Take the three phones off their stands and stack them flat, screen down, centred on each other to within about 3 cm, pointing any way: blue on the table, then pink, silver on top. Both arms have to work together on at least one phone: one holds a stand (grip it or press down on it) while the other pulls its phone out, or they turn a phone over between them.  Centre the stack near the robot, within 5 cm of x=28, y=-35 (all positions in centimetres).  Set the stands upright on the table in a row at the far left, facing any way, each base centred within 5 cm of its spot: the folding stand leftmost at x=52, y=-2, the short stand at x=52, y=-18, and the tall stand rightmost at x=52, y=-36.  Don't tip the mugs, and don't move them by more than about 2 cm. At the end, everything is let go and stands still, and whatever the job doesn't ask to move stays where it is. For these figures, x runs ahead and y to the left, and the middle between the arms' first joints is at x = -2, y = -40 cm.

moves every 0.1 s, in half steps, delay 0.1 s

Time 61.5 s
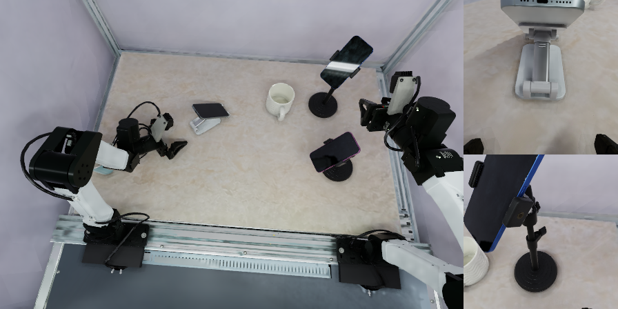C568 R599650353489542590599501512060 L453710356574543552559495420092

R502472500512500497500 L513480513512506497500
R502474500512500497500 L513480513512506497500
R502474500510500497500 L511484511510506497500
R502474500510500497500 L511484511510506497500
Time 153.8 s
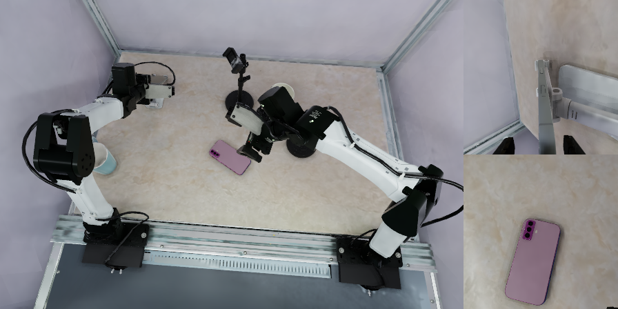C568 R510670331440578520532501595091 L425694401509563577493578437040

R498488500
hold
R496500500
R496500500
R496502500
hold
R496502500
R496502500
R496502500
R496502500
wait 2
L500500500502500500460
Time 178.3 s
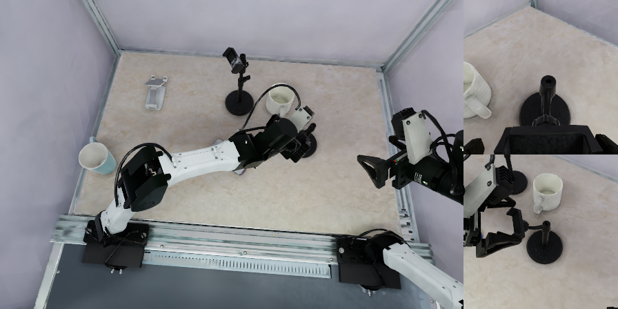C568 R583633309460562568586499552091 L553677341567552553563499422091

R496508498 L512512497
R498508498 L508512495
R498508498 L504510494
R498506496 L499508492
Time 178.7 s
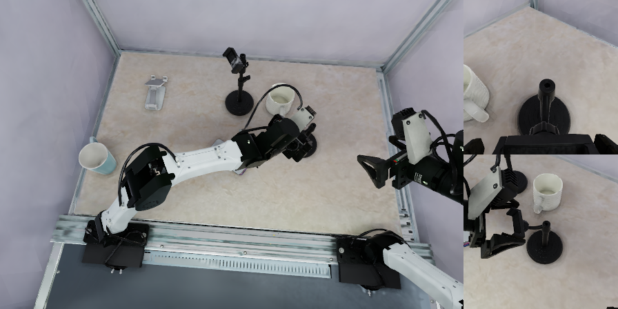C568 R583633309460562568586499552091 L554678342567552553563499422091

R496506496 L499508492
R496506496 L499508492
R496506496 L499508492
R498506496 L499508492
R498506496 L499508492
R498506496 L499506492
R498506496 L500506494
R498508498 L502504494
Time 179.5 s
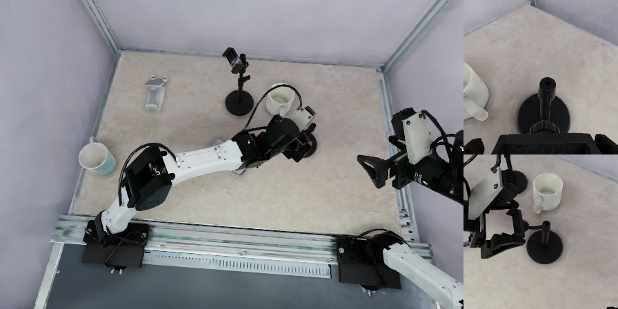C568 R583633309460562568586499552091 L554679341567553553563498423091

R498508498 L502502496
R498508496 L502502496
R498508496
R498508496 L502502496
R498508498 L502502496
R496508498 L502502496
R496508498 L502500496
R496506496 L502502496
R498506496 L502502496
R498506496
R498506498
R498506498
R498506498
R498506496
R498506496
R498506496
R496506496 L500500500500500502460
R496506498 L500500500500500502460
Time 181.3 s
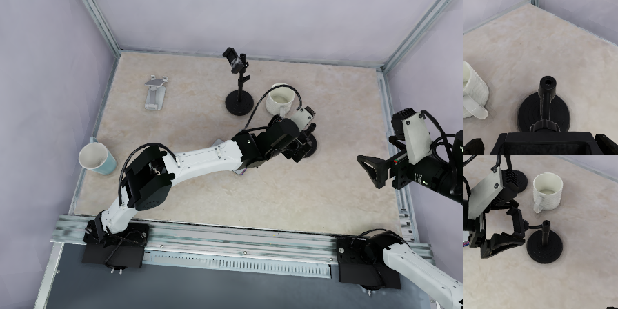C568 R583633308460562567586499552091 L554679341566553552563497423083

R496506498 L500500500500500502460
R498506498 L498502502500500502460
R498506496 L498502502500500502460
R498506496 L498502502500500502460
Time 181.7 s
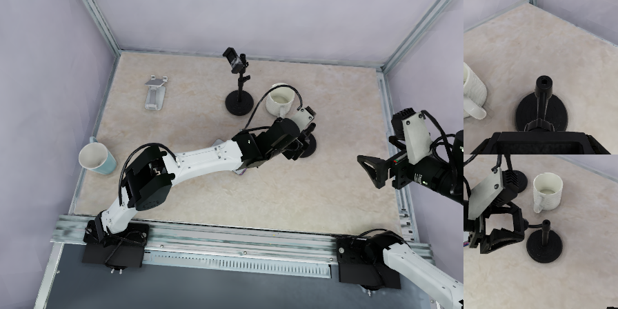C568 R583633308460562567586499552091 L554679341567554552563497422070

R498506498 L500494502502500500490
R496506498 L504486502502500496490
R496506498 L504470502504500494490
R496506496 L506456504504500494490
R498506496 L506428504505500492490
R498506496 L506402504505500492490
R498506498 L494362498507510487490
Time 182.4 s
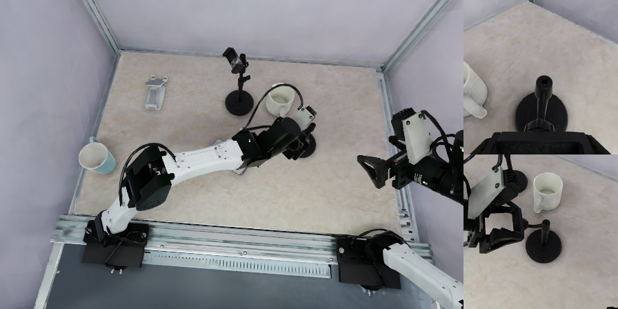C568 R583633308460562567586499552091 L554678341566556551563497422070

R498506498 L484324495511522481490
R498506498 L447310494512530477490
R498506496 L405294495514532475490
R496506496 L370296503518526473490
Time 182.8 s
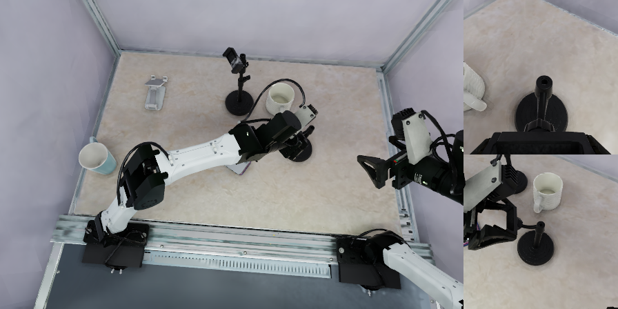C568 R583633308460562567586499552091 L550675339566563542556497417070

R496506496 L355304513522520468490
R496506498 L358332528524512468490
R498506498 L364362536524510468490
R498506498 L373390541524506472490
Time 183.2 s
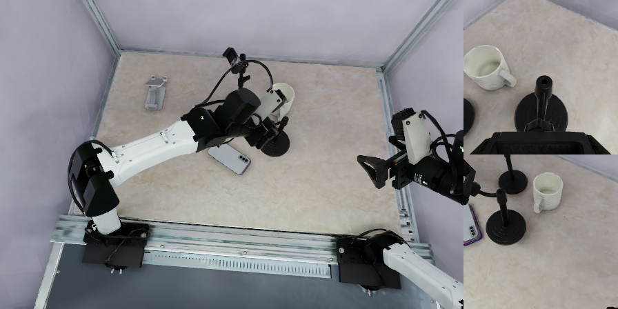C568 R583633308460562567586499552091 L525662341568563538552495415070

R498506496 L375404545524506472490
R496506496 L379406551526504472490
R496506496 L382404555528504470490
R496506498 L386404562532502470490
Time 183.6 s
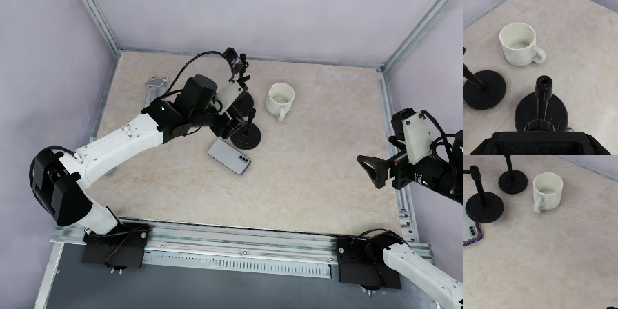C568 R583633308460562567586499552091 L501663349565565539556493417070

R498506498 L390408566534502471490
R498506498 L399414573534502473490
R498504498 L403420579534502477490
R498506498 L410422587534504477490
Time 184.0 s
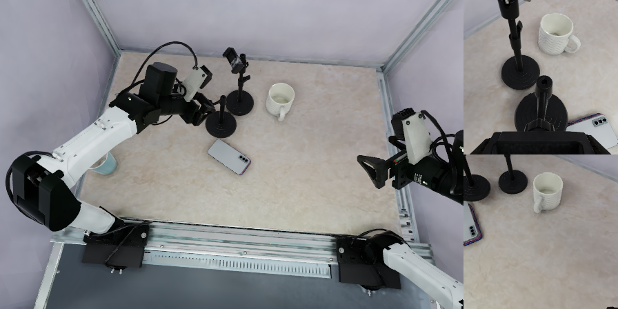C568 R583633308460562567586499552091 L479665361563564544563492422070

R498506498 L412428593535504479490
R498506498 L419440600535506481490
R498506498 L426448610533506484490
R496506496 L438458611535512485490
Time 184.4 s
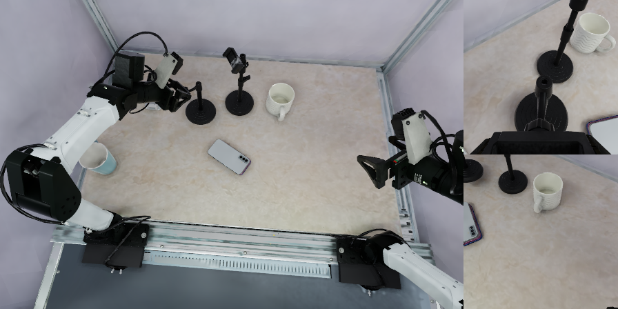C568 R583633308460562567586499552091 L460667374560563549569490428070

R496506496 L448464608537518485490
R496506496 L476476580539524485490
R498506498 L502488552539526485490
R498506498 L522484524537526487490
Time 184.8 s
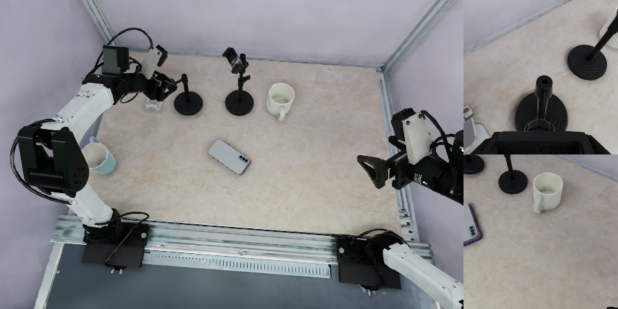C568 R583633308460562567586499552091 L448676388560562551570490429070

R498506498 L525496510529522490490
R498506498 L522500502521518490490
R498506498 L518508499515514491490
R498506498 L514508495512512493490
